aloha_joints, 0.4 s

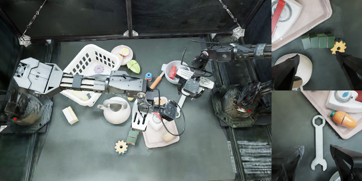R joints -32 -17 52 30 58 -109, 31 -241 74, -36 22 -91, 50 87 1, 51. L joints -7 35 -34 -9 88 7, -96 -35 138, -15 0 -99, -96 25 14, 59. Camera -317 -25 862, 44 0 -90, -3 -100 -2
[-0.122, 0.608, -0.591, -0.151, 1.535, 0.121, 0.99, -0.563, -0.298, 0.914, 0.530, 1.009, -1.895, 0.86]

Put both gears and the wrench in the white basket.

[-0.329, 0.476, -0.201, -0.026, 1.301, -0.494, 0.99, -0.518, -0.249, 0.909, 0.536, 0.968, -1.872, 0.87]
